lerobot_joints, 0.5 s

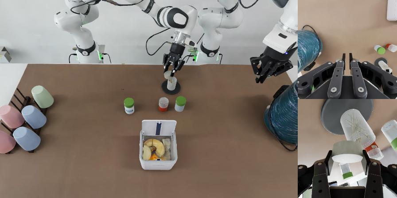R joints 35 28 45 -108 -60 100 -17, 295 108 92, 57 -30 -76, 73 61 31, 49. L joints -10 4 4 -84 -1 91 5, 590 382 374, 3 1 -100, -14 -99 -1, 12. Camera 1058 -30 889, -59 3 -81, 1 100 2
{"right_j1.pos": 34.6, "right_j2.pos": 27.6, "right_j3.pos": 45.0, "right_j4.pos": -107.5, "right_j5.pos": -59.9, "right_j6.pos": 100.5, "right_j7.pos": -17.0, "right_grip.pos": 56, "left_j1.pos": -9.9, "left_j2.pos": 4.4, "left_j3.pos": 4.4, "left_j4.pos": -84.2, "left_j5.pos": -0.6, "left_j6.pos": 91.2, "left_j7.pos": 5.0, "left_grip.pos": 13}

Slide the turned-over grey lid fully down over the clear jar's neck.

{"right_j1.pos": 34.6, "right_j2.pos": 28.6, "right_j3.pos": 44.7, "right_j4.pos": -106.8, "right_j5.pos": -63.2, "right_j6.pos": 99.9, "right_j7.pos": -14.7, "right_grip.pos": 10, "left_j1.pos": -9.9, "left_j2.pos": 4.4, "left_j3.pos": 4.4, "left_j4.pos": -84.2, "left_j5.pos": -0.6, "left_j6.pos": 91.2, "left_j7.pos": 5.0, "left_grip.pos": 13}
